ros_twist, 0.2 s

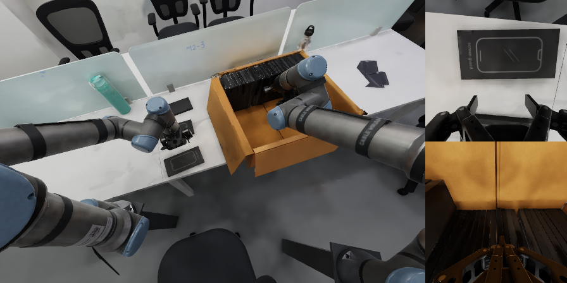R 705 -122 153, 50 27 -82, -47 88 1, 0. L 388 294 43, 0 0 -100, -54 84 0, 88. Camera 71 -2 761, 44 16 -88, 18 -98 -9

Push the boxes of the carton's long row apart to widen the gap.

right_twist: {linear: {x: -0.065, y: 0.128, z: -0.040}, angular: {x: 0.00, y: 0.10, z: 0.08}}
right_gripper: {position: 0.000}
left_twist: {linear: {x: -0.011, y: -0.008, z: -0.072}, angular: {x: 0.00, y: 0.00, z: -0.02}}
left_gripper: {position: 0.088}
